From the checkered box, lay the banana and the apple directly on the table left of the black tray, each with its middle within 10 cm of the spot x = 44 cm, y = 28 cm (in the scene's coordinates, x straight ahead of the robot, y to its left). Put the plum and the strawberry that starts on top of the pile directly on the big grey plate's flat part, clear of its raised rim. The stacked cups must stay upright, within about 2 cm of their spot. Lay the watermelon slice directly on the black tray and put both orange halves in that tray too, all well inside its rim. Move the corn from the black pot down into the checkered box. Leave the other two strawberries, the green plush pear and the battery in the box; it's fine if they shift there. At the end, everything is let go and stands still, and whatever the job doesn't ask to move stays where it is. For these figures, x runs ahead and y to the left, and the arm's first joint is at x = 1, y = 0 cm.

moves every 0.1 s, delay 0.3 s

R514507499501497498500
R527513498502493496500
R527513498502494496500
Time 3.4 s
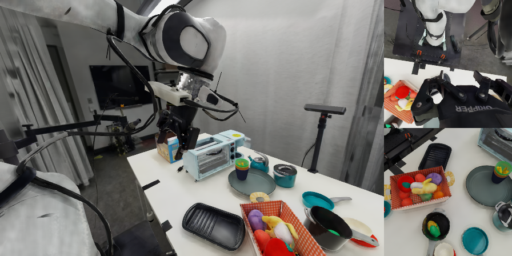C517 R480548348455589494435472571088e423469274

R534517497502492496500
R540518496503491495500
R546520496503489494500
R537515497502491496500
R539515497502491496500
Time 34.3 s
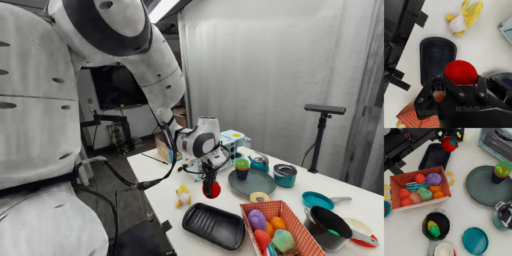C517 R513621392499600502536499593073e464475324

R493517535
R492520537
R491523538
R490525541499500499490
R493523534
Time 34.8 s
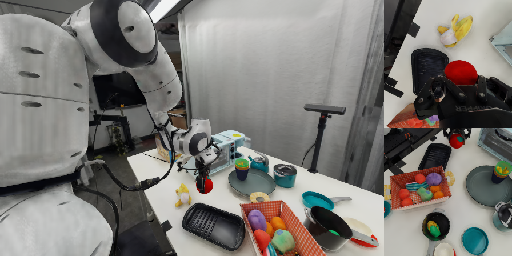C517 R507624402499600501534499594073e464478330

R496527530
R499529525498500499490
R500530522
R500529520
R502524517
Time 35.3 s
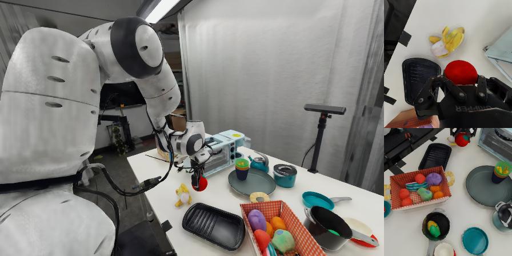C517 R501630413499600501532499595073e464483338

R503522513
R505520510
R505519508
R505519508
R505517508
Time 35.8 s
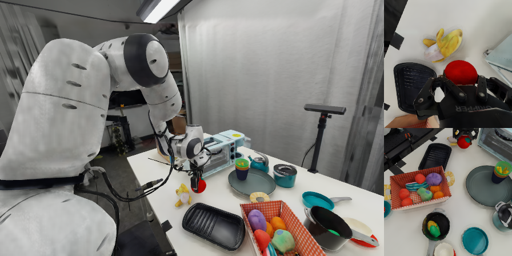C517 R500636416498600501532500595073e465487343

R505517507
R505518507
R505516507
R505514507
R505512507
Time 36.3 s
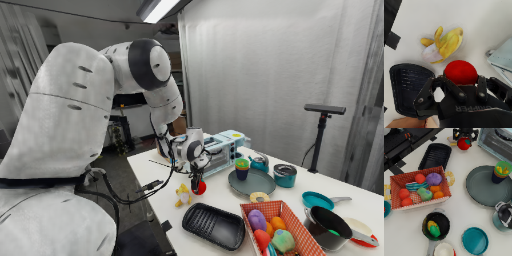C517 R500639416499600500532500595073e466489344

R504511507
R504509506
R503507504
R502504502
R501501501500500500515
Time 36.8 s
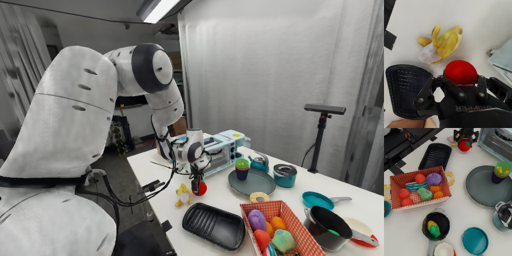C517 R500641417499600500532500595073e467490346

R500499499501500500515
R500498499501500500515
R499498498500500500509
R499498497
R498498497
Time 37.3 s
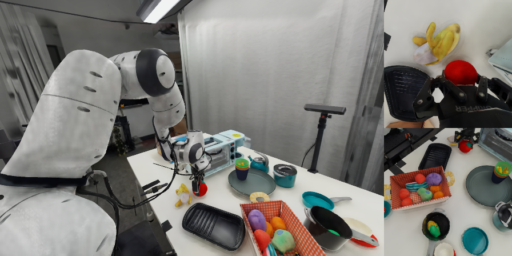C517 R501643418500600500533500594083e468492348

R498498497
R498498497
R498498497
R499498497
R499498498
R499498498
R499497499
R499497499
R500498499
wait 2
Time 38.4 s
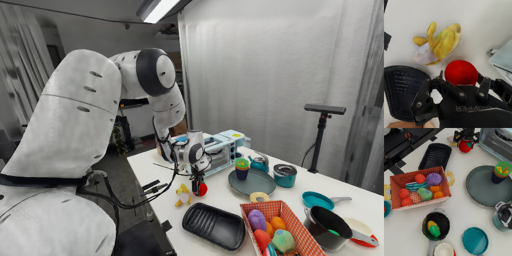C517 R501643418500600500533500594088e468492347

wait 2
R500485500
R500470500
R504451494500496500500
R507437486500492500500
R514443473500490500500
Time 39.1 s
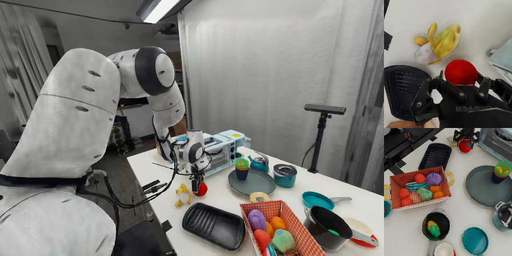C517 R501641418500600500533500594088e467490346

R519455463499489500500
R523468456499490501500
R517482465499492501500
R518489466500492501500
R518492465500492501500
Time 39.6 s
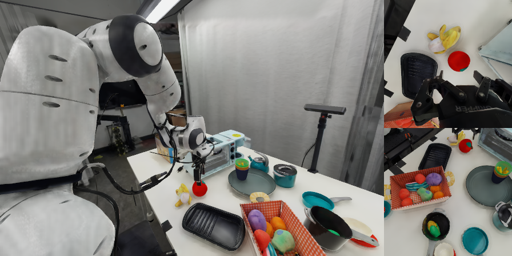C517 R505623413501600501526499597088e464481335

R522492461500492501500
R518493470500494501500
R520492470501493500500
R521491469501492500500
R524491464501491500500
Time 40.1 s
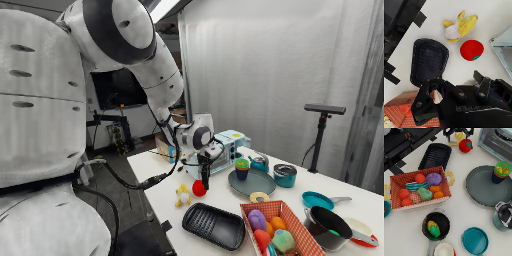C517 R513619399500600499519501598088e464476327

R520493472501493500500
R521492470502493500472
R522492469502492500472
R525492464502491500474
R521493472502493500485
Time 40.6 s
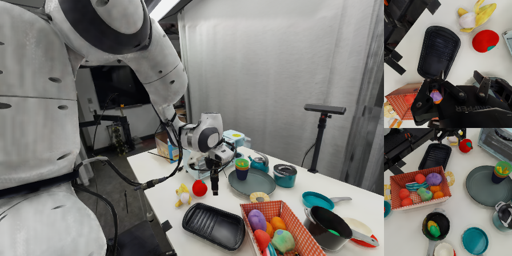C517 R520617387500600499513501599087e464473321

R522492472502493500494
R522492471502493500500
R525491466502492501500
R520493473502493501500
R521492471502493501500
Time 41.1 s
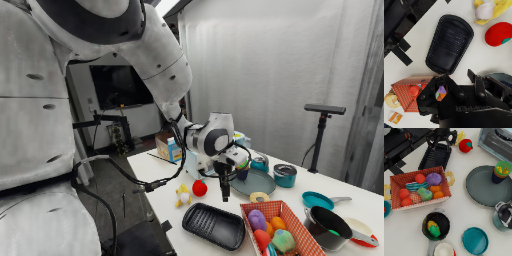C517 R527615375500600498505502600060e464472315

R521492470502493501500
R524491466502492501500
R519492473502494501500
R520492472502494501500
R520493471502494501500
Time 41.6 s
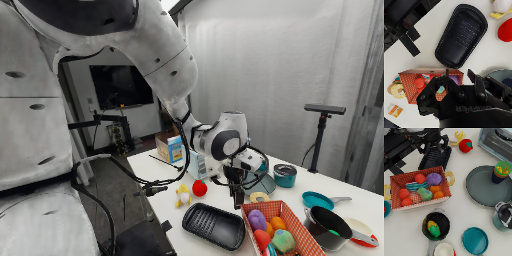C517 R536613362501600499497501600060e464470311

R521493469502493501500
R519494473502494501500
R517499478502494502500
R513504484502494502500
R511507488502494502500
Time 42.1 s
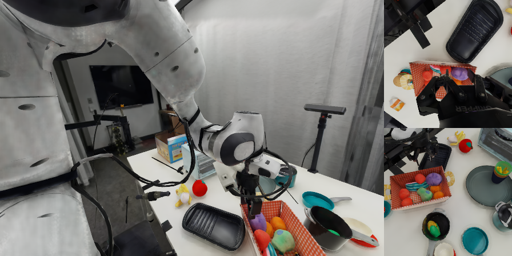C517 R544611350501600499491502600060e465470307

R511510491502495501500
R511511493502496501500
R512511495502496501500
R514511496502496500500
R515511496502496500500
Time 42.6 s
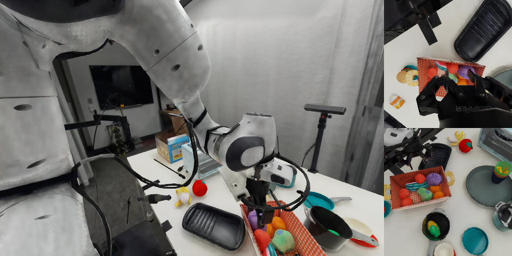C517 R546612344500600499486501599060e466470306

R516511496502497499500
R516510498502497499500
R515508500502498499500
R514506502
R514505503
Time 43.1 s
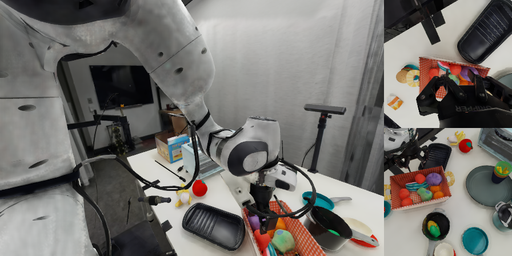C517 R546614341499600498482502598060e467470307

R514505503
R514505503
R513504502
R509504502
R505502502
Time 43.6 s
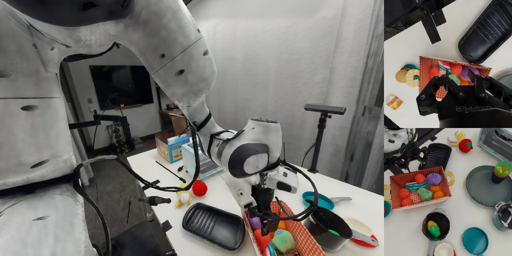C517 R547615341499600499482501598060e468471307

R502501501
hold
R498498501
R498498501
R498498501
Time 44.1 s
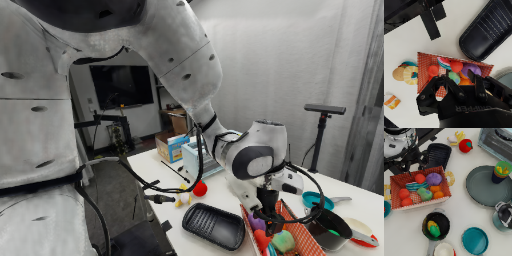C517 R550617341500600500481500598060e471472309

R498498500
R498498500
R498498500
R498498500
R498498500
R499511501
R501522501
R501523500
R502529498
R502530498
R503529498
R503526498
R504521499
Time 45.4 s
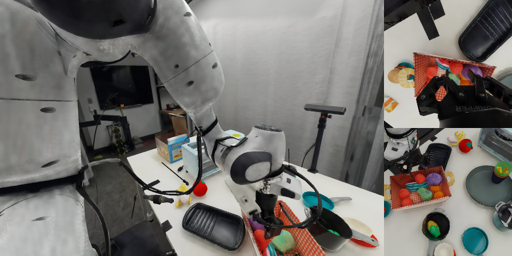C517 R550621342500600501481499598060e473474311

R505518499
R505516500
R505516500
R505514500
R505514500
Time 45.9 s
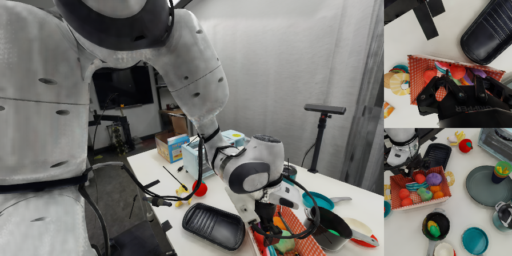C517 R550628342500600500481500598060e477476314

R505514500
R505512500
R505511500
R505509500
R505508500
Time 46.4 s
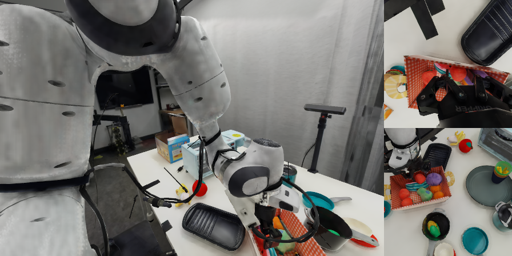C517 R550630342500600500481500598060e479478315

R504507500
R504507500
R504506500
R503505500
R502503500500500500460
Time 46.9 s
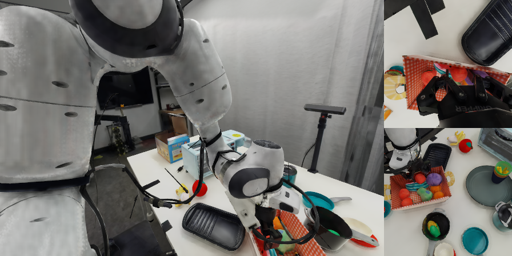C517 R550631342500600500481500598060e480478316

R501501500500500500460
R500499500500500500460
R500499500500500500460
R499498500500500500460
R499499500500500500460
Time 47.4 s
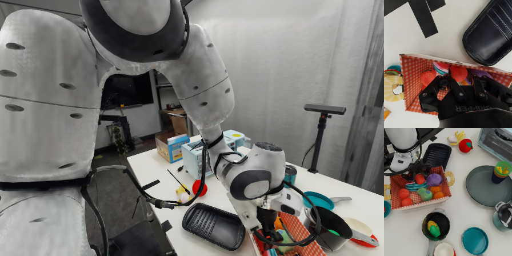C517 R551633342500600500481500598044e481480317

R499499500500500500460
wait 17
R499484500
R499469500
R498448501500498500490
R497432500500496500490
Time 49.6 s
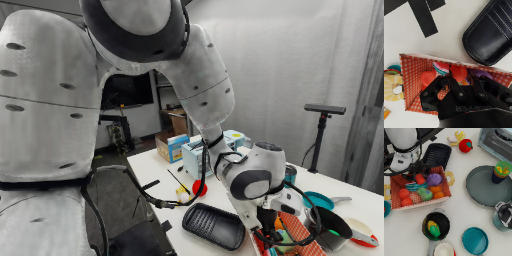C517 R551633342500600500481500598042e480478315

R498432516501492499490
R499439532502488499490
R500461542502488499490
R503480546501489500490
R507494546500490500490
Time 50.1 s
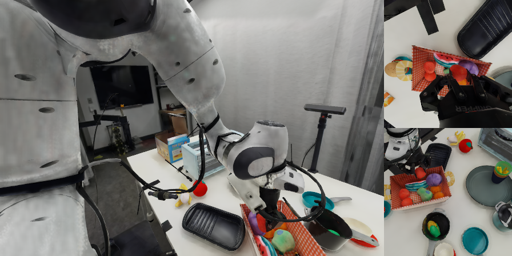C517 R553615346502600503475497597042e472473310

R508502532499493501490
R511506533499494501490
R513509536499493501490
R514510544500493501490
R512510536499494502490
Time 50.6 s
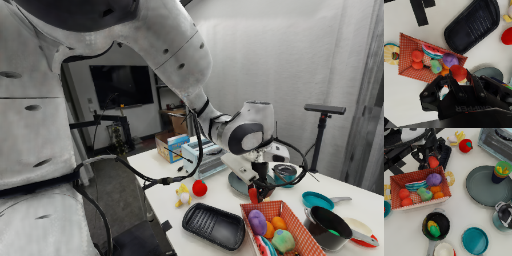C517 R552605362504600507464495593042e467471310

R512511538500494502490
R513512540500494502490
R513512546500494502490
R511511537500495502490
R511513539500495502490
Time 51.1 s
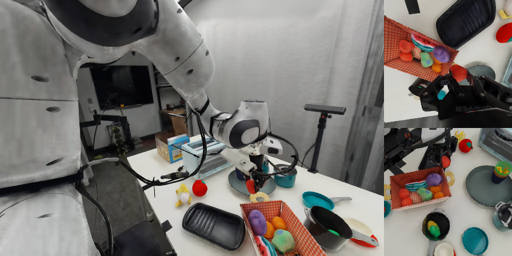C517 R555605376505599509456494589042e471474316

R512515541500494501490
R513516546500493501490
R511516537500494502490
R512519538500494502490
R513521540500493501490
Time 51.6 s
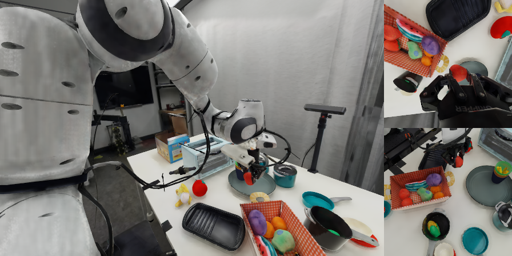C517 R557606389505599511450493586042e475478321

R514523545501491501490
R511521537500493501490
R511526537501492501490
R511530538501491501490
R512534542502490501490
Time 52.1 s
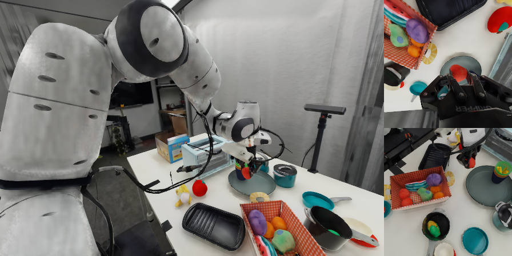C517 R559609403505599513443492582042e479484328

R511530533501492501490
R512537530502491500490
R512543528502489500490
R512548529503488499490
R512542523503491499490
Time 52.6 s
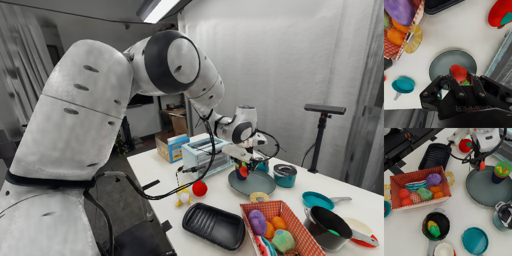C517 R561617416504599516433491574042e485492335

R511542517503493499490
R510540511503494500490
R509537508503495500490
R508534507502496500490
R508528506502497500490
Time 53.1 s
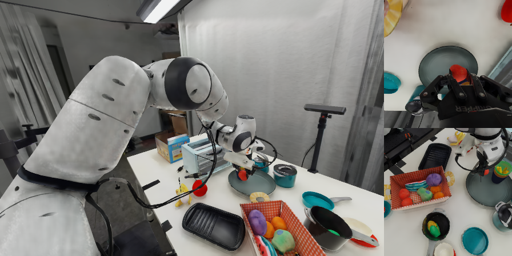C517 R562627422503598518425490566042e490500339

R507525506
R506523506
R505522505
R505522504
R505519504
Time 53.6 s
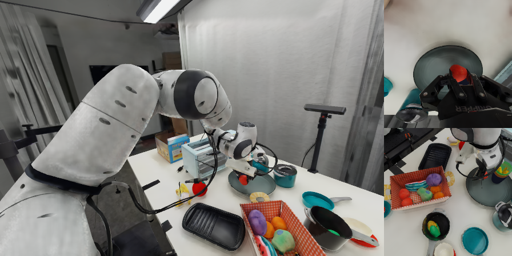C517 R563635423503598520423490562042e493505341

R505520504
R505520504
R505519503
R505517503
R505515503
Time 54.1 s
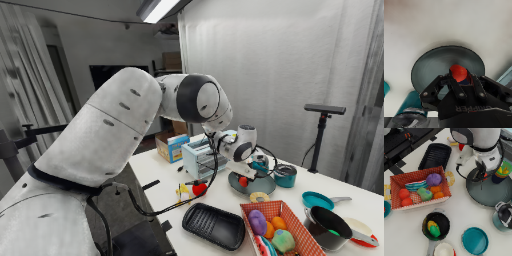C517 R563638423503598520422490562042e494507342

R505513503
R504512503
R504511503
R503509502
R502505502500500500517
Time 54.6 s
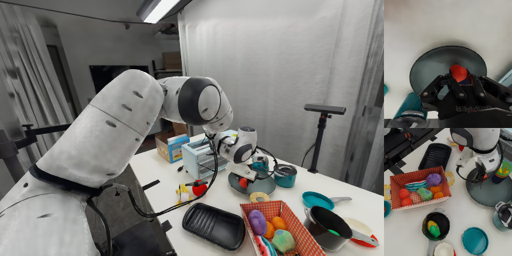C517 R563640423503598520422489562042e494509342

R501502501500500500517
R499500500500500500517
R498501499500500500511
R499499499
R499498499
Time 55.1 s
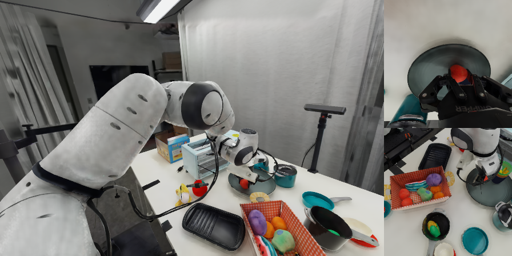C517 R564643424503598521422489562057e496511343

R499497499
R499498499
R499498499
R499498499
R499498499
R499498499
R499498499
R499498499
R499498499
R499498499
R499498499
R499499499
R498499498
R498500498
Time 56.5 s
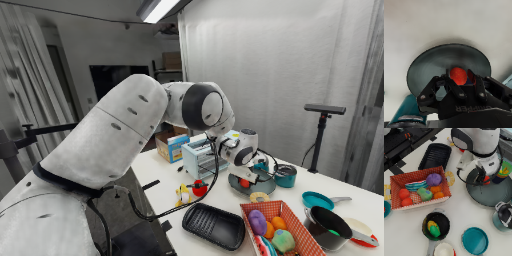C517 R564643424503598521422489562059e496512343

R498500498
R498500498
hold
hold
hold
hold
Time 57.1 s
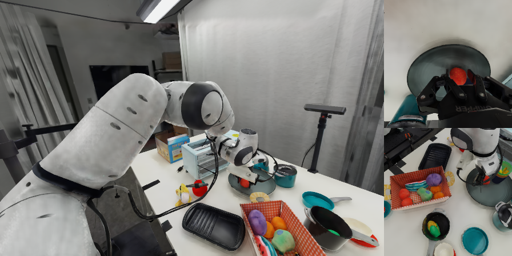C517 R564643424503598521422489562059e495511343

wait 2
R501485500
R501470500499501501500
R499451491499503503500
R496437481497505506500
R493436461497507507500
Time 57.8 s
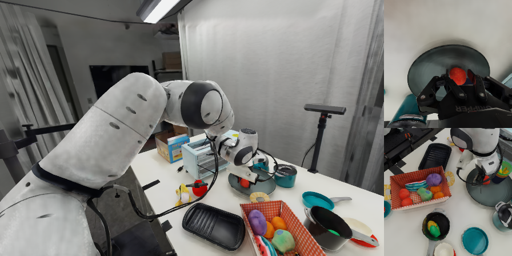C517 R564640424503598521422489562059e494508341

R492440445496508507500
R490456438496508507523
R488471438496507506523
R487481443497506505520
R489489459498503504511
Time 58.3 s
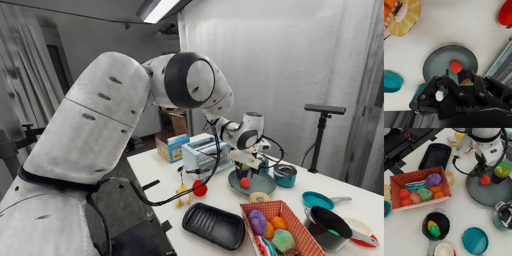C517 R564619414498598520427485567061e490496334

R490492461498502503500
R491492459498502503500
R492491453498503503500
R494492462499502503500
R494492461499502503500
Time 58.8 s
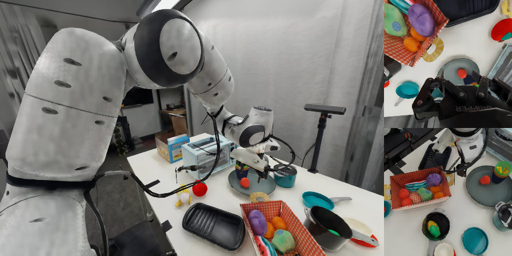C517 R562614399496598518431484571082e486486326

R494493459499502503500
R494493454499502503500
R495494463
R495495462499501502500
R494496461499502502500
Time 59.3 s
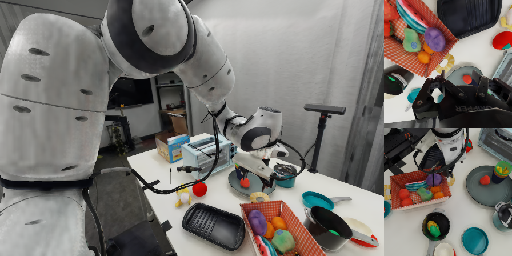C517 R560613384493598517434483573082e482481320

R494497460499502503500
R496497465
R497501472
R497505479500502502500
R497508485
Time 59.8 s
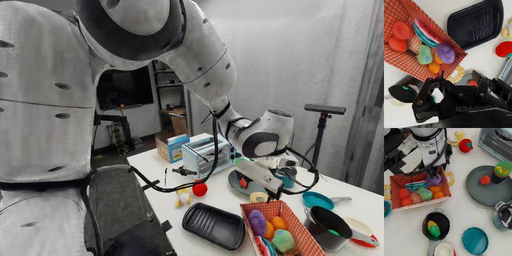C517 R558613367491598516436482575082e480478314

R499508488499502502500
R502507491
R504506492
R506506493
R506506493500501500500
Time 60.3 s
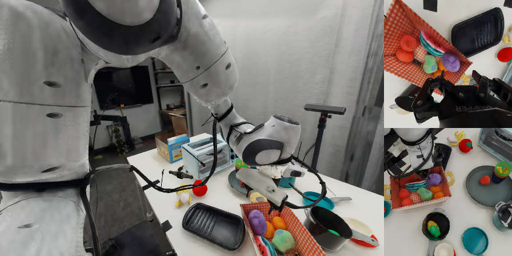C517 R555616361489598515438481576082e479477312

R507507494
R508506495
R509505497
R510504499
R510503501
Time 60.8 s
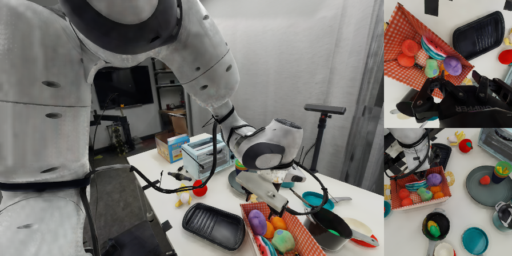C517 R553618358487598515439480577082e479477312

R510503501
R509503501
R508503502
R506502502
R505502503
